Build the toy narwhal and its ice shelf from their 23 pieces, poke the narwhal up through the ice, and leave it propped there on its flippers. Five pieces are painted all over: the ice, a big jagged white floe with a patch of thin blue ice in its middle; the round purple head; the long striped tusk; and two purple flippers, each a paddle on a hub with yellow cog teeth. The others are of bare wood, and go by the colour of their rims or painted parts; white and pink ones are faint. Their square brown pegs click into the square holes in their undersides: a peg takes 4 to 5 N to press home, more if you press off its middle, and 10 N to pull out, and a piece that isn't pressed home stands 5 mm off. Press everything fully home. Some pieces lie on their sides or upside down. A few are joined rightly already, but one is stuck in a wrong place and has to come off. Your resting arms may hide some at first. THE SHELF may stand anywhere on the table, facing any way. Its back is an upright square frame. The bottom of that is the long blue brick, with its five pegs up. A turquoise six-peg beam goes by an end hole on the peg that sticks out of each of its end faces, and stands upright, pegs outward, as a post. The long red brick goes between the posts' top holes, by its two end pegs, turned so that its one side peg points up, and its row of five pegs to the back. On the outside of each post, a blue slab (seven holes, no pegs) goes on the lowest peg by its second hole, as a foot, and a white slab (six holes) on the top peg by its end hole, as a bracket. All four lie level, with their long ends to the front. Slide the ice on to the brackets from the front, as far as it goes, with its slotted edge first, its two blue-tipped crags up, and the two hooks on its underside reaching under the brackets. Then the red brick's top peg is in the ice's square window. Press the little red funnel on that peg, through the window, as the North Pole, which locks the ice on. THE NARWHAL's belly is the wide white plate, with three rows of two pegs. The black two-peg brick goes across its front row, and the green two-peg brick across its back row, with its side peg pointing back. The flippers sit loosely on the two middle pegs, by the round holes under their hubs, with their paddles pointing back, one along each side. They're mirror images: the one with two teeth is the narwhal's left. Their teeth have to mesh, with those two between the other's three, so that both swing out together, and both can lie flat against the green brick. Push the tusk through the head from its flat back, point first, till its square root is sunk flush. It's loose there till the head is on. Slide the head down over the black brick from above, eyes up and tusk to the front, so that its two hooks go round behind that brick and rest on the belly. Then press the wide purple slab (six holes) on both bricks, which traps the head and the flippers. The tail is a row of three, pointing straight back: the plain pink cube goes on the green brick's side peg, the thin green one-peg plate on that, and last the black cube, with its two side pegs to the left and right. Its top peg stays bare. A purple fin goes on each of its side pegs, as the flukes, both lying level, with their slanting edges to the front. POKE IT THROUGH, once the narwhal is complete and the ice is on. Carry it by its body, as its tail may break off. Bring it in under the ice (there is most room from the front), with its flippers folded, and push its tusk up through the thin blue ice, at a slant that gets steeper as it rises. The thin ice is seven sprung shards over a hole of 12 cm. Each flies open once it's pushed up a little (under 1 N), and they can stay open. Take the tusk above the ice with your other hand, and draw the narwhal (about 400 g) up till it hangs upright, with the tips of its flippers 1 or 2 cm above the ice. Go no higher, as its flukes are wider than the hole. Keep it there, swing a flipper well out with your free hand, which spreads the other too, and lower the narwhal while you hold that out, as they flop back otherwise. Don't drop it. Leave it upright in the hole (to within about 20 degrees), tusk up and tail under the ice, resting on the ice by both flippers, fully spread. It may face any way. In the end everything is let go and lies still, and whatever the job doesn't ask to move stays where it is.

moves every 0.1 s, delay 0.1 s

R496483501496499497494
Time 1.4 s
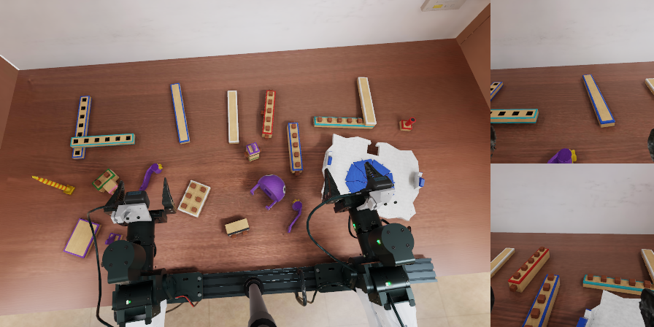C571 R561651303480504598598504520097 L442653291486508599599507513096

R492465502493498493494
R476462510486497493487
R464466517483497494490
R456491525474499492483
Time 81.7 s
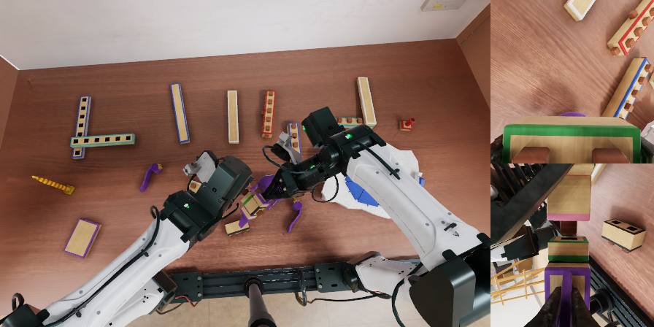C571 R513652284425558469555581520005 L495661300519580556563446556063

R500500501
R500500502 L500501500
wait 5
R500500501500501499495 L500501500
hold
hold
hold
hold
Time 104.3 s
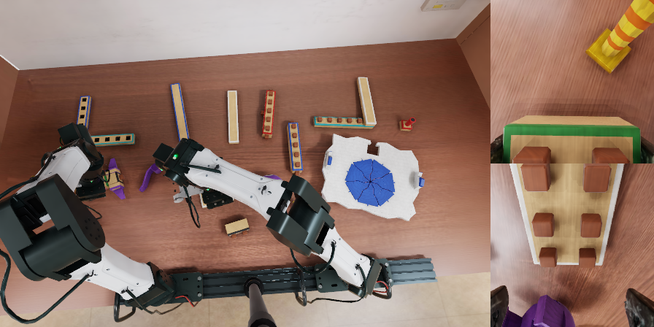C571 R487684297525597507473500596077 L384692296452586481461498592063

R498494500 L506510498496503497490
R498494500 L506510498496504496490
R498494500 L506510498496503496490
R498494500 L505510497496502497490
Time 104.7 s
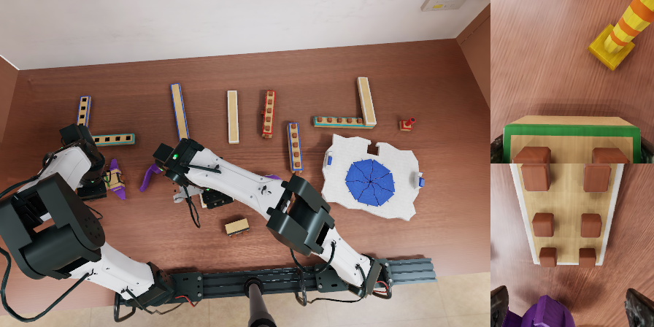C571 R487684297525597507473500596077 L384692296452586482462498592063

R498494500 L504509497496502497490
R498494501 L503509496496502497490
R498494501 L503509496496501497490
R498494501 L503509496496501498490
R498494501 L503509496496501498490
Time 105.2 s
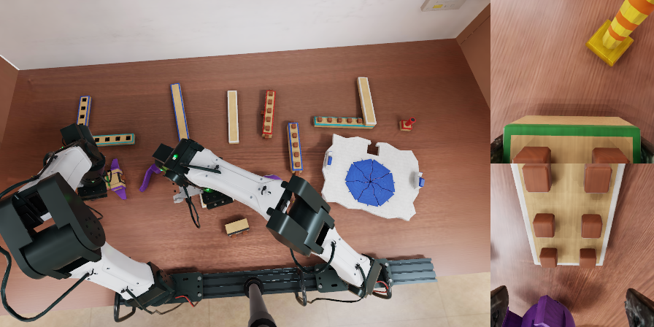C571 R487684297525597507473500596077 L385692296452586482463499593063

R499494501 L503509496496501498490
R499495501 L503509495496501498490
R499495501 L502509495496501498490
R499495501 L502509495496501498490
R499495501 L502509495496501498490
R498495501 L502509495496501498490
R499495501 L504511492494501497490
R498495501 L505511490494501496490
R499495501 L505508490494501496490
R499495501 L503504494496501498490
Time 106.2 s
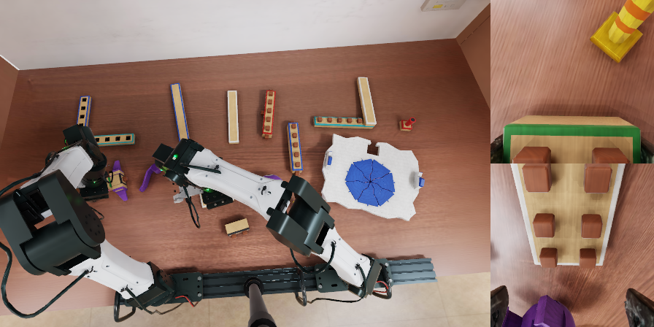C571 R487684297525597507473500596077 L385694296454586480463501593063

R499495501 L501503497498501499490
R499495501 L500501500500501500490
R499495501 L500501500
R499495501
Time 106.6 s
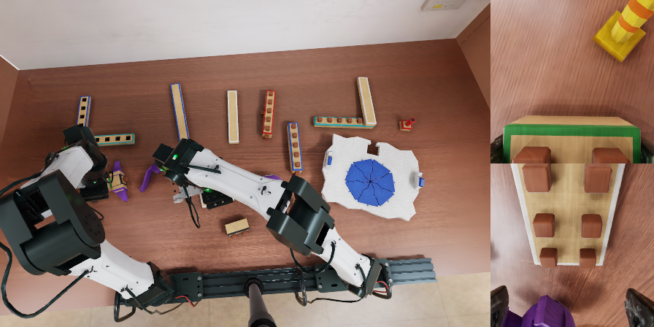C571 R487684297525597507473500596077 L385694295454586480463502593063

R499496501
R499497501
hold
hold
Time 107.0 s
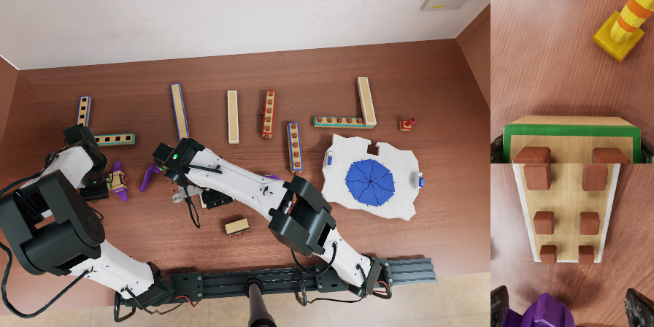C571 R487683297524597508472499596077 L385694296454586480464502593063

hold
hold
hold
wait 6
R499491488498500505500 L500501499500500499516
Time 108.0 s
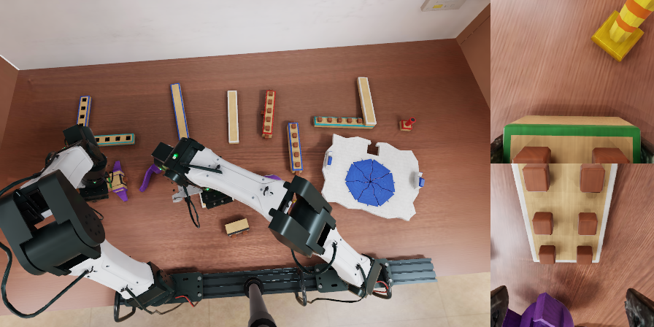C571 R486683297523597508472499596077 L385694296454586480464502593063

R498482477497500511500 L500501499500500500516
R503480461495500514495 L499475506504498502514
R507484449494499515495 L498448513508496504500
R514496444492499512493 L495433516510496507500
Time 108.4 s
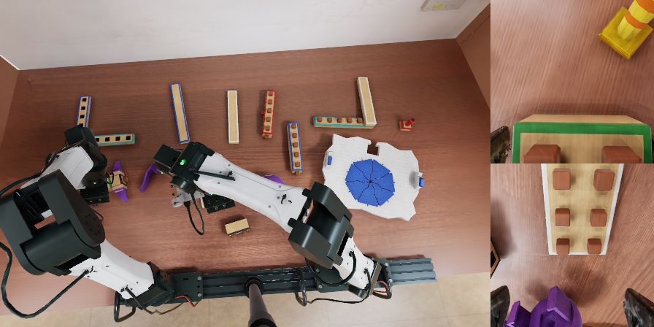C571 R487675289509599509470494595073 L387692293456587476464508593077

R519504443490499510495 L492425519512496511500
R520508451491500508500 L498460510506498505500
R518508458491501507500 L504495502501500500500
R514509469492502505500 L504505500
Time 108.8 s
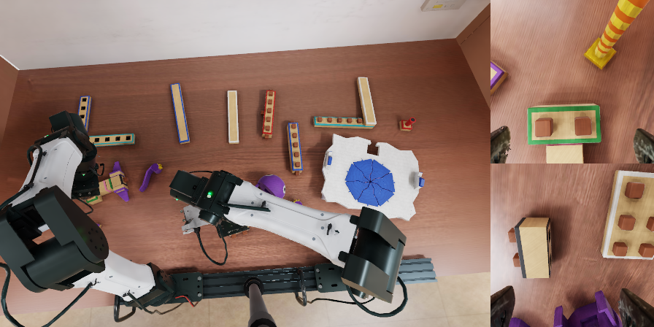C571 R493674275497600504467495594069 L387679296453586480463502593077

R511510476493502503500 L504505499
R509515486495502498500 L502501502
R508519492497502495500 L501500503
R507519495498502495500 L501500503
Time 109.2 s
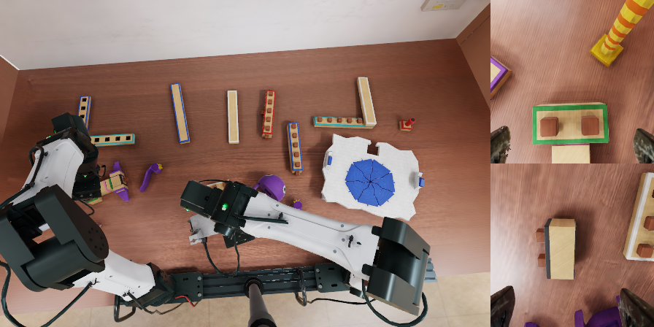C571 R495674272494600501467497594069 L387680295454586479464503593077

R507520496498502494500 L501500503
R506519495498502494500 L501499503
R506518496498502495500 L501499503
R506518495498502495500 L501499503
R506518496498502495500 L501499503
R506518496498502495500 L501499503
R506518496498502495500 L501499502
R506518495498502495500 L500499502
R506518495497502495500 L500499502
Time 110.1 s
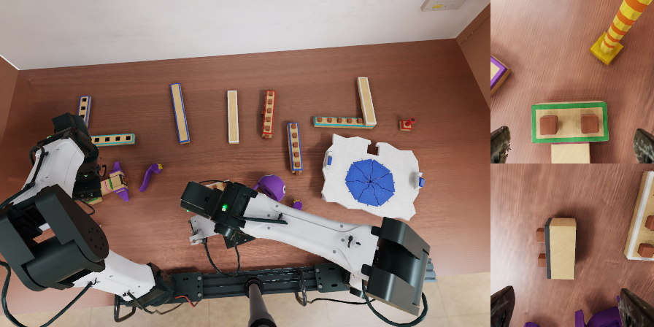C571 R495675271495600502467497594069 L388681296454586479464503593077

R505515496498502495500 L500499502
R504513497498502496500 L500499502
R504512497498502497500
R504511497498502497500 L500499502
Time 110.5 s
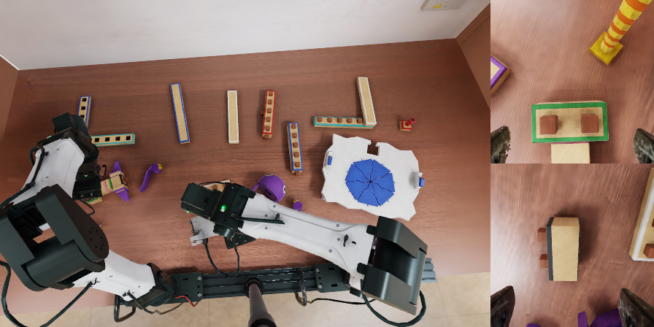C571 R495676271496600501468498595069 L388681296454586479464503593077

R504511497498502497500
R504511497498501497500
R504511497498501497500
R504511497498501497500
R504511497498501497500
R504511497498501497500
R503510497498501497500
R502506498
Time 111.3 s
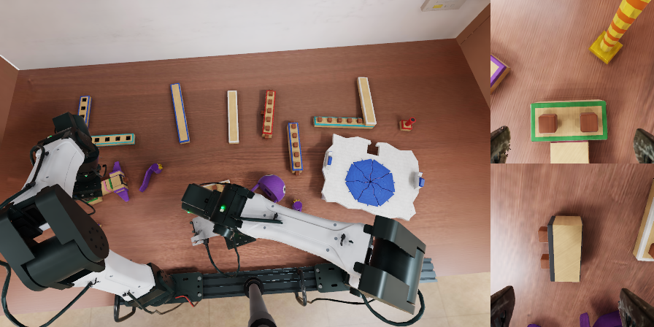C571 R496678271499600500468499595069 L388681296454586479463503593077

R500503499
hold
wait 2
R500512499
R500521499
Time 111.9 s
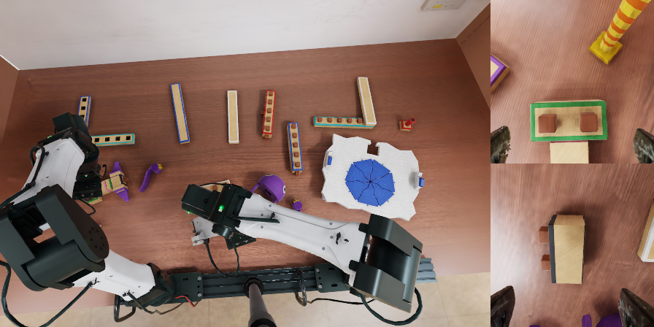C571 R496680271498600500468499595069 L388681296454586479463503593077

R502525497
R503519497
R502514498
R501512499 L500500500
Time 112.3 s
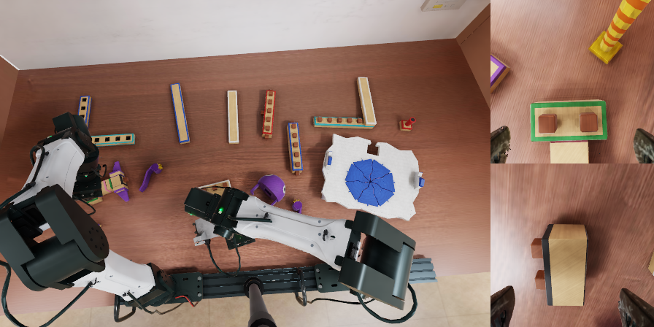C571 R496687271499600500468500595069 L388681296454586479463503593077

R501512499
R502511498
R501510498
R501509499
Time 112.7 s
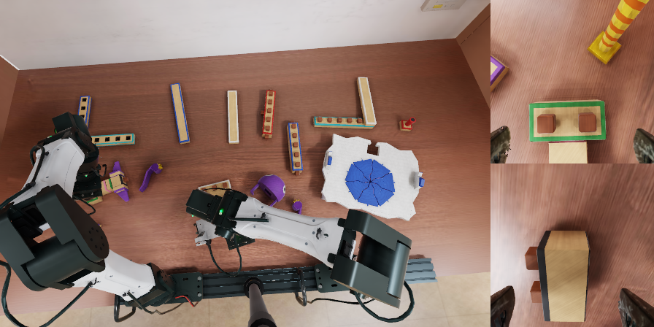C571 R496690271499600500469500595069 L388681296454586480463502593077

R501510499
R501508499
R501505499
R501502499
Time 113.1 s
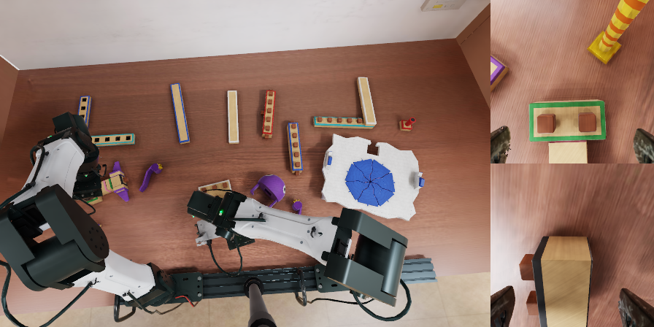C571 R496693271500600500469500595069 L388681296454586480463502593077

hold
hold
R500501499500500500460
R500501499500500500460
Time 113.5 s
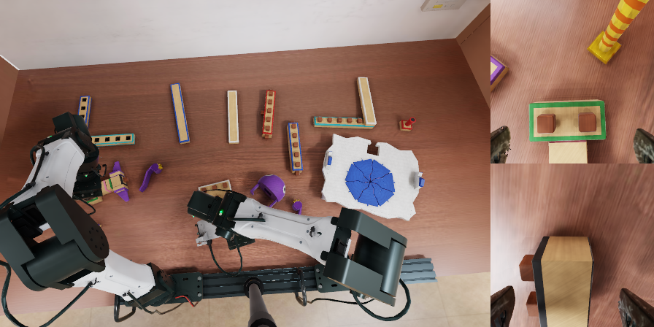C571 R496693271500600500469500595048 L388681296454586480463502593077

R500500499500500500460
R501501499500500500469
R501500499500500500470
R501500499500500500470
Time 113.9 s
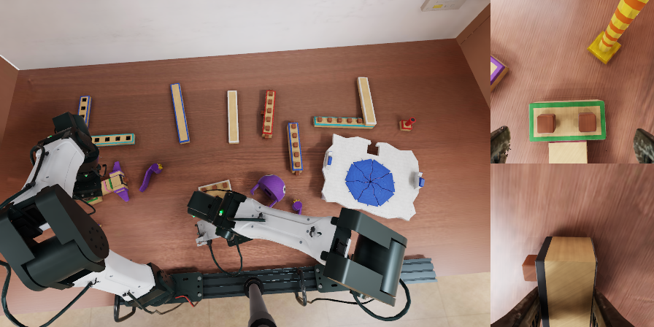C571 R496693271500600500469500595031 L388681296454586480463502593077

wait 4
R495478503500502505490 L505478506504500501500
R489455506499504510490 L509456512509500502500
R493447511499511518490 L526450511511508497500
R494445516500516526490 L539453508513515492500
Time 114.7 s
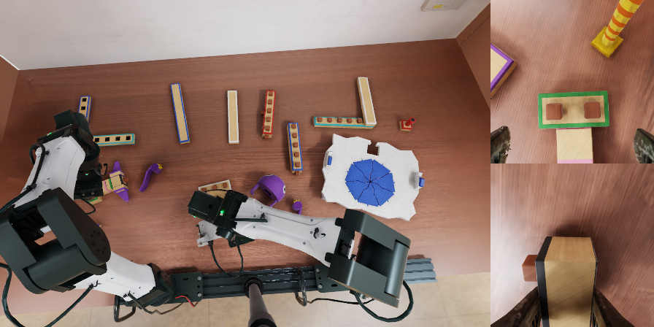C571 R497687270496600499471500596031 L391673297454587484466499594077

R500443523500522531490 L552448511515523488506
R506445524499525531490 L559443517518527486506
R504442527498526533490 L565444518519529484506
R504440527498526534490 L568444518519530483500
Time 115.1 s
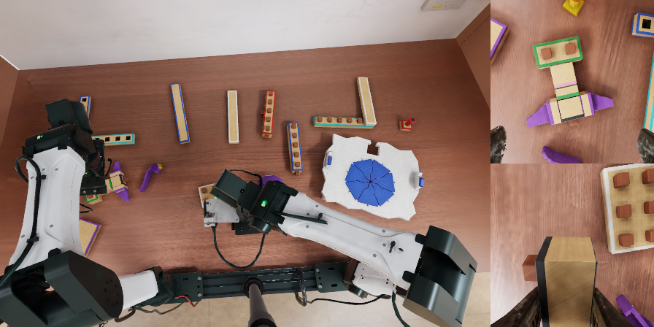C571 R497671279463593507497491600031 L409655300463593510488485598084

R505441527497525534490 L571446515519530483500
R506442527496525534490 L572447514519530483500
R506442527496525534490 L572446512519530482505
R507443527496525534490 L572446511518530482505
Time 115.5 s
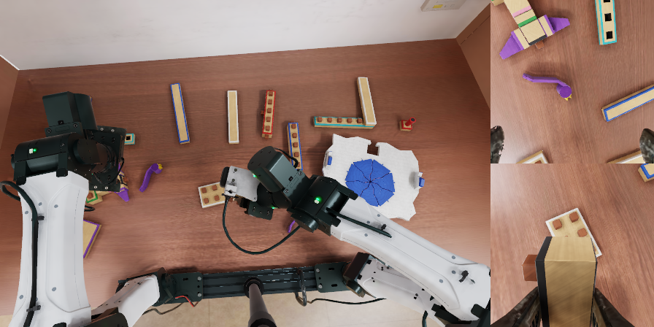C571 R498653290435573522527495596031 L431639304485592536513466593088

R510443530496526533490 L573445510518531482505
R513445533497528532490 L574445508518531482500
R514445533496528533490 L574448512518530482500
R515445533496528534490 L574450516517530482500
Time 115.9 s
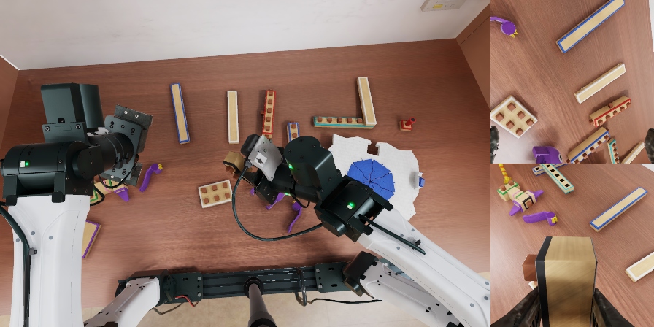C571 R498636300421545541550509586031 L452624308513584552532446578092

R516446534495528534490 L574448514517530482500
R518446535495529534490 L574448511517530482500
R512445534495526533490 L569451506514527483500
R506442533496524532490 L563454503512524483500
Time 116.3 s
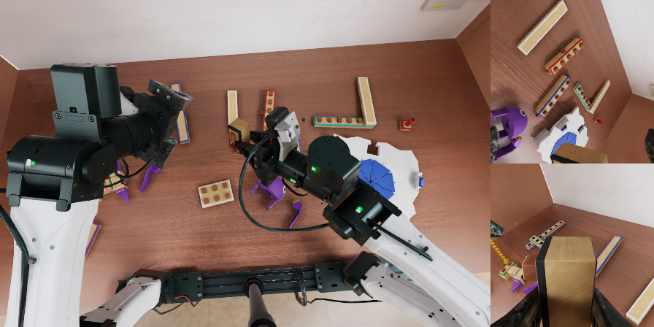C571 R499619310422517560562531572031 L474609313543568559541427554092

R506451530496521527490 L552461502510520485500
R507455526497519524490 L543466501508517487500
R510459519500515519490 L531475499505513490500
R509463515501512515490 L523479499504510493500
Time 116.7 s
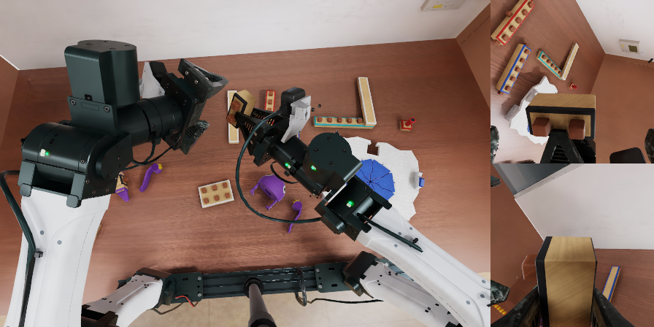C571 R500611317432504573565549558031 L488599315560556557541417539092

R508481510500508508490 L514494499501508496500
R505495506499506504490 L509505500499506499500
R504497503500504502490 L506508500499505500500
R503498503 L505509500499504501500
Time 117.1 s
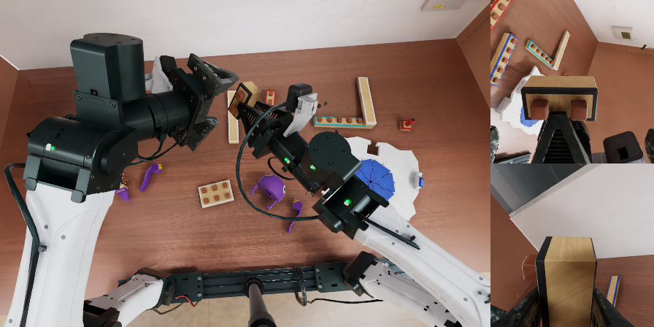C571 R501610319436503577565554553031 L491599315564555554540416537092

R503498503 L504507500499504501500
R503496502 L504505500500504500500
R503495502 L504504501500503500500
R503494502 L503504500500503500500
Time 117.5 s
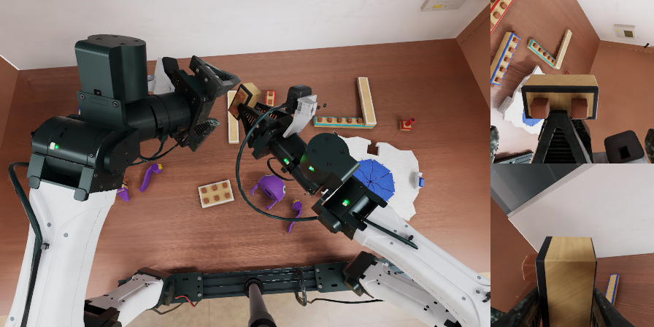C571 R501611319436503577566554552031 L491600315564555554541417537092

R503493502 L503503500500503500500
R503493502 L503503500500503500500
R502493502 L503503500500503500500
R502493502 L503503500500503500500
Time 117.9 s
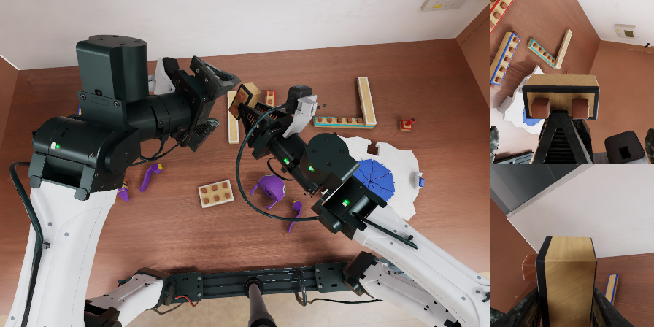C571 R501611319437503577566554552031 L491600315564555554541417537092

R502493502 L503503500500503500500
R502493501 L503503500
R502493501 L502502500
R502493501 L501502500
